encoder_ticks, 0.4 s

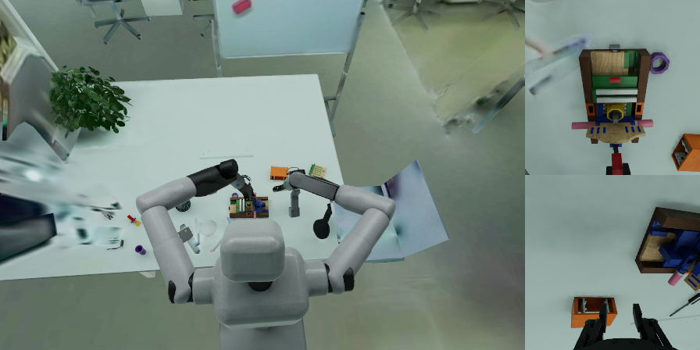R joints 85 46 -104 -97 -43 -31 43, 487 -120 106, 35 23 -91, -15 97 19, 32. L joints -92 26 108 -80 129 -34 47, 443 8 131, -3 -41 -91, 100 -3 -2, 13. Camera -170 4 1345, 51 -3 -86, -6 -100 0
3015,2575,867,949,1556,1699,2535,32,1002,2348,3278,1136,3521,1658,2587,13

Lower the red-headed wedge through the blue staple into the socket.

3015,2575,867,949,1556,1699,2535,33,974,2267,3297,1167,3532,1585,2603,0
